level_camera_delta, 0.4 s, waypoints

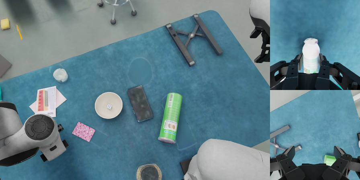R 388 576 368, 0 100 0, -5 0 -100, 85. L -354 855 123, -32 95 5, -76 -23 -61, 33. Camera 891, 0 93 36, 100 0 0

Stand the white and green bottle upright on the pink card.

R500500500500500500501 L518438506482494479467
